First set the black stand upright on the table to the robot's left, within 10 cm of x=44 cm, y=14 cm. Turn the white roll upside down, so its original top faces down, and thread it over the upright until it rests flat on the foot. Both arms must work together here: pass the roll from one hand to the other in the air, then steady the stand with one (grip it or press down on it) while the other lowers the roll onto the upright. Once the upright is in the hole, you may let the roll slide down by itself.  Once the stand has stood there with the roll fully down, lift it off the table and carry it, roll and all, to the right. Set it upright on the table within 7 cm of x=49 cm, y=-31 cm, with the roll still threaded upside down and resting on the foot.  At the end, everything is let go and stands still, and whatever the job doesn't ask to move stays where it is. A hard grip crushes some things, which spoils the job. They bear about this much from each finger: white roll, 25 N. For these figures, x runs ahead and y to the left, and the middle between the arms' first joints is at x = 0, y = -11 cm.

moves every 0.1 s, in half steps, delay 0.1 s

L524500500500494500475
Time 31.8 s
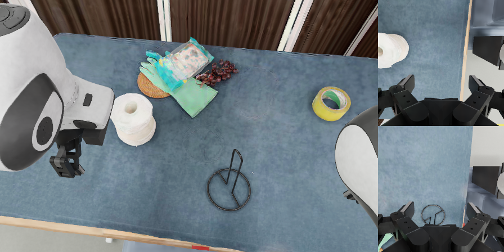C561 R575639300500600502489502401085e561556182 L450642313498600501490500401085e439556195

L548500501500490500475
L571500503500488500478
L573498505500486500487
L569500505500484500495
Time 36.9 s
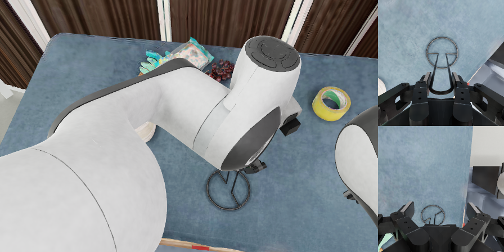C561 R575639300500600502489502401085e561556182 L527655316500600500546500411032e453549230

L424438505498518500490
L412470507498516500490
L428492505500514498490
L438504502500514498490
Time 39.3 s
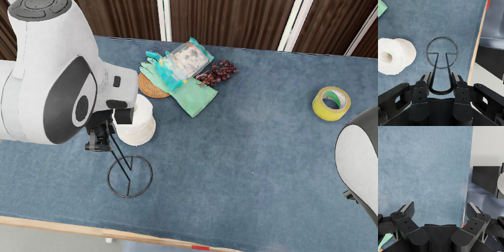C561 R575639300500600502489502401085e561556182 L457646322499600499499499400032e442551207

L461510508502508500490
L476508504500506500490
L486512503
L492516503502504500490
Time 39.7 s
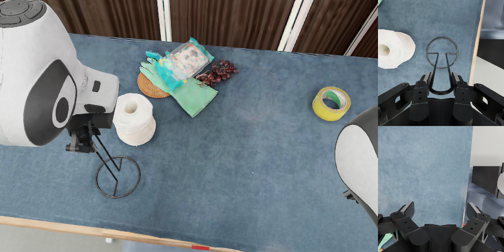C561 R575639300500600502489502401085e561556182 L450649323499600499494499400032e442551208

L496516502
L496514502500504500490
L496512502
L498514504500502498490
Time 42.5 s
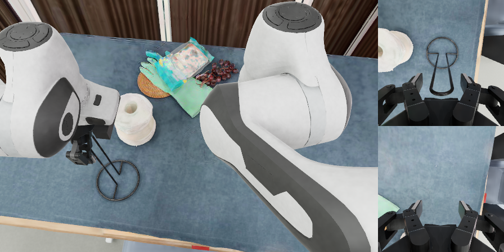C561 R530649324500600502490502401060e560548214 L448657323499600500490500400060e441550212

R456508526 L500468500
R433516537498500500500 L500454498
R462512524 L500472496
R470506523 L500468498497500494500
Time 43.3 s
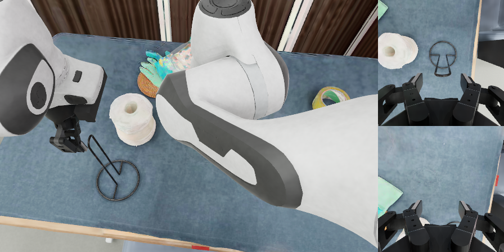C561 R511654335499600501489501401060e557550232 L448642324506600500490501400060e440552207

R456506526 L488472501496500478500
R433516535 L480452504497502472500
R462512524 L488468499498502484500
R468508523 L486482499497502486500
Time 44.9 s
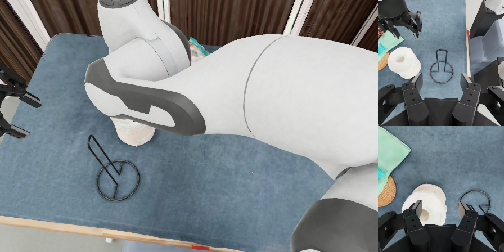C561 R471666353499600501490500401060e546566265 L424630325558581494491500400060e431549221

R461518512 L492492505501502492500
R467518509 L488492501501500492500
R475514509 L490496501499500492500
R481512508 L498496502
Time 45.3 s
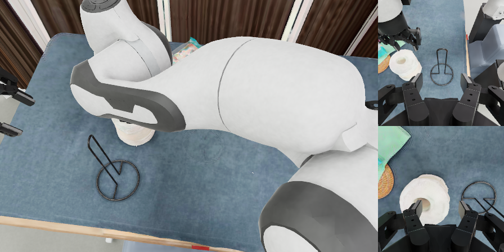C561 R463670356499600500490500400060e541572271 L421629326562578494491500400060e430549225

R484510506 L500496502
R486510503 L502496500
R490508503 L502494500
R490508503 L502496500
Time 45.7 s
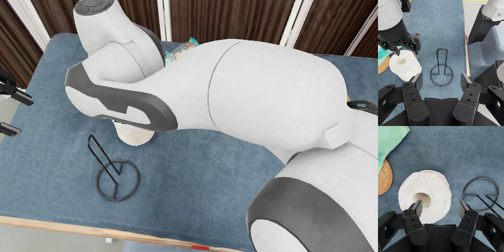C561 R460672356499600500490500400060e539575272 L421629326563577494490499400060e430549227

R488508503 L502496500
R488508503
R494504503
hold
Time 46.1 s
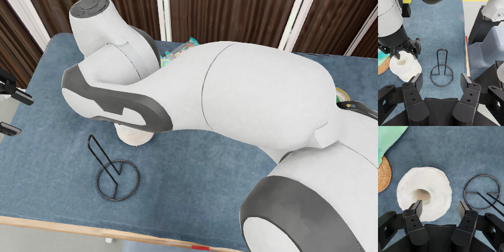C561 R458674356499600500490500400060e538577273 L421629326564577494490500400060e430549226

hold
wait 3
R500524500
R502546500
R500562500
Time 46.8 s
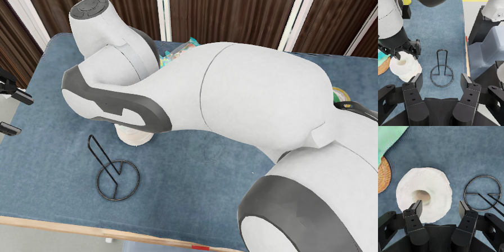C561 R458676357500600500490500400060e537578274 L421629326564577494490500400060e430549226

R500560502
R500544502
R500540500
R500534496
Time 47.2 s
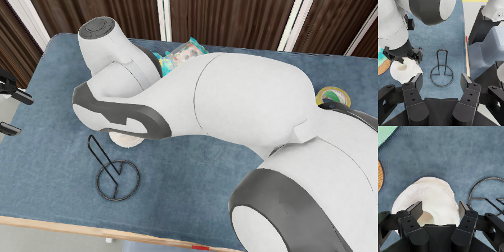C561 R458687357500600500490500400060e536581276 L421629326564577494490500400060e430549226

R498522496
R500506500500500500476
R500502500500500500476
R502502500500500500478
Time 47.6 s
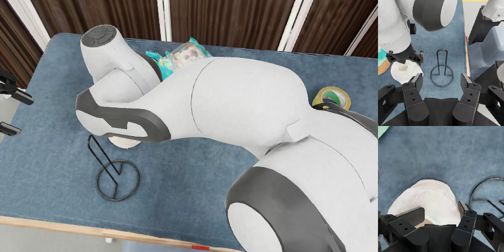C561 R458690357500600500490500400052e535583277 L421629326564577494490500400060e430549226

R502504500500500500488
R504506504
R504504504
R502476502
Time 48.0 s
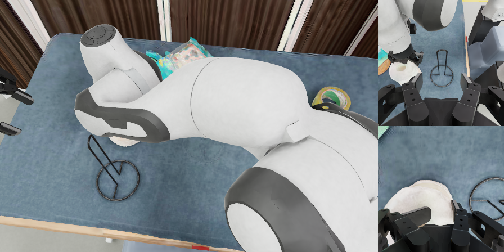C561 R458690356500600500490500400035e535582277 L421629326564577494490500400060e430549226

R502452502
R500410498
R497390494
R497406494
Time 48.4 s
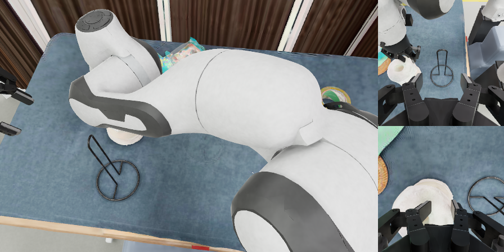C561 R458678357500600501490501400035e536579275 L421629326564577494490500400060e430549226

R499436494
R500478496
R498492496
R497498494
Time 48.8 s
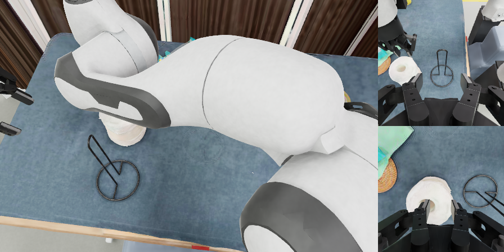C561 R458667357500600500490500400035e537575272 L421629326564577494490500400060e430549226

R497496494
R498496496
R498496496
R500496496
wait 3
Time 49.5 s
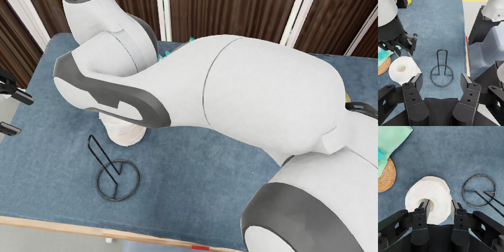C561 R458667357500600500490500400035e538575271 L421629326564577494490500400060e430549226

hold
R488514499500500500525
R478526500500502500525
R462548502500502500522
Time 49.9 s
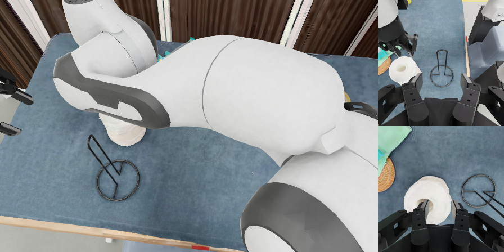C561 R457668356500600499490499400043e537576272 L421629326564577494490500400060e430549226

R456556504502500500512
R472536505
R492528505
R505530508
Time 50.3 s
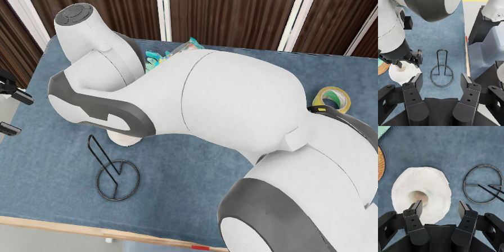C561 R450678356500600499490499401060e533582275 L421629326564577494490500400060e430549226

R502550504
R496558502
R498544504
R498532504
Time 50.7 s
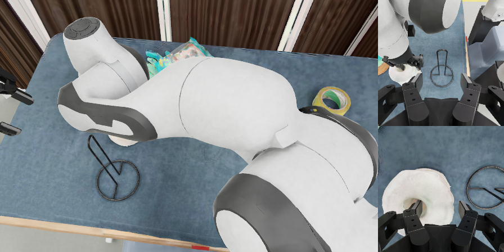C561 R451688356500600499490499401060e532585277 L421629326564577494490500400060e430549226

R498520504
R498514502
R498506502502500500476
R500502502502500500476
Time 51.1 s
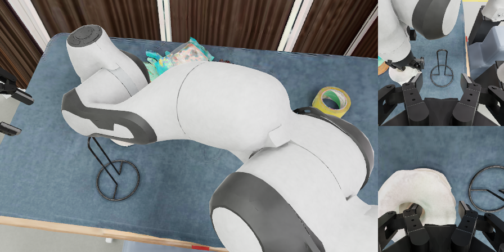C561 R451691356500600499490499401058e531586278 L421629326564577494490500400060e430549226

R500502502502500500479
R500500502502500500489
hold
hold
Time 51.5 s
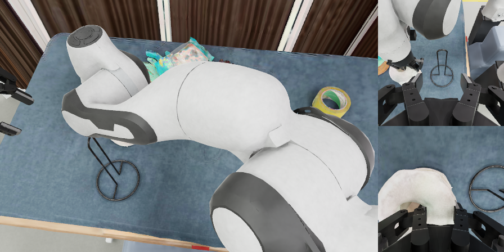C561 R451691356499600500490500400036e531586277 L421629326564577494490500400060e430549226

R500476502
R500450502
R500410500
R500392496
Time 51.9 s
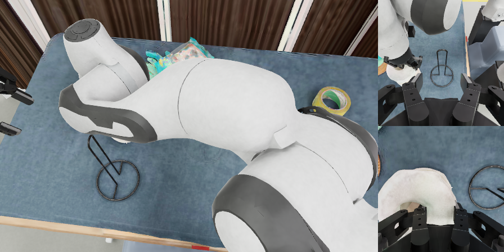C561 R451684357500600501490501401036e532584276 L421629326564577494490500400060e430549226

R500412498
R500440498
R498480500
R498492500
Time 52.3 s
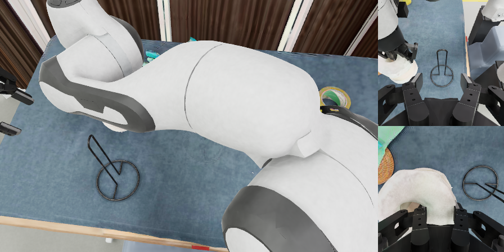C561 R451668357500600501490501401036e533578272 L421629326564577494490500400060e430549226

R500498498
hold
R511494493499500508500 L508498499500500496500
R523488488500500516500 L516498498499500490500
R544480480503500528500 L528498497498500484500
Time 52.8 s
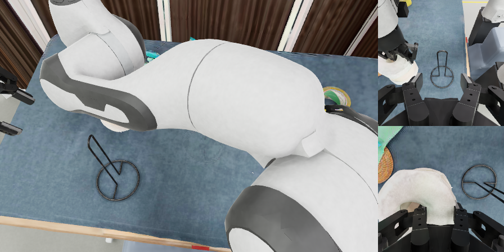C561 R452667356496600500490500401036e536576271 L422628326565575493490500400060e430549227

R552478473504500536500 L532500497498500482500
R553478469504500540500 L536500496498500480500
R553478471504498538500 L536498496498500480500
R547476471504498538500 L536498496498500480500
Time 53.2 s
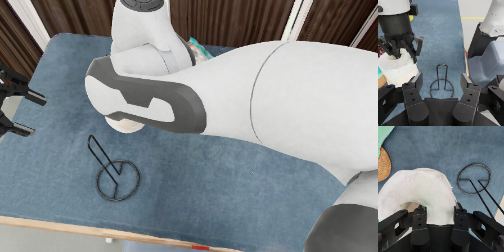C561 R464661351469595503490500401036e550562260 L430628325576564492490500400060e430549229

R549474471504500538500 L536498496498500480500
R549474471504500538500 L536498496498500480500
R547472471504500538500 L534500497498500480500
R545470469506500538500 L536498496498500480500
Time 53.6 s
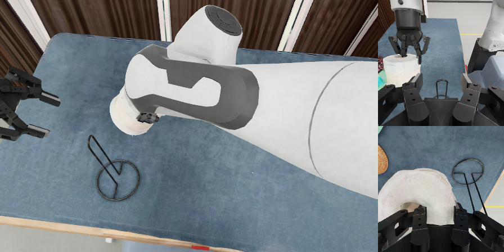C561 R473657346447585505489499401036e557555250 L437627325584554492490500400060e430549231

R545468469506498538500 L536498496498500478500
R543466468504498538500 L534498497498500478500
R541464470504500538500 L534498497498500480500
R541462468506500538500 L536498496498500480500
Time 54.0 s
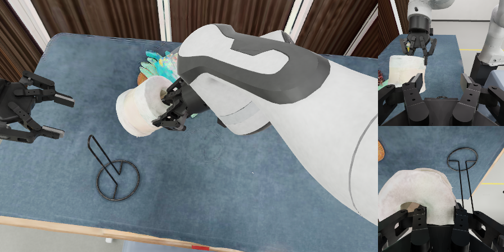C561 R483651340427568507490499401036e558551238 L444626324591540491490500401060e430549234

R539460464506500538500 L536498496498500480500
R532456463504500538500 L534500497498500480500
R532456463504500538500 L534498497498500480500
R526454461506498538500 L536498496498500480500
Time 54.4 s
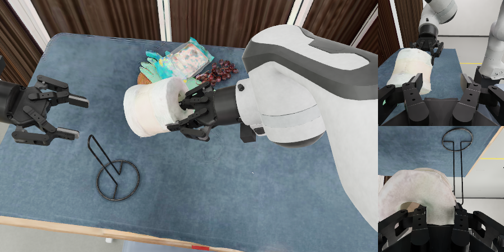C561 R491642333411545509489499401036e557549228 L451626324596526490490500401060e430549237

R522450460506500538500 L536498496498500480500
R514452462503500534500 L532498497498500482500
R509458467505500528500 L526498497498500484500
R504466476504500522500 L520500496499500488500
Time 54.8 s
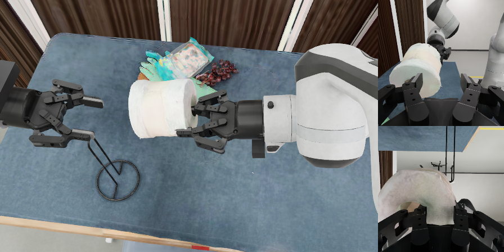C561 R496633325403521510490500401036e557549223 L458625323599512490490500401060e430549241

R501480488501500512500 L512500497499500494500
R499484490501500510500 L512500499499500494500
R497480490501500512500 L512498499499500494500
R501480486501500514500 L514500497499500494500
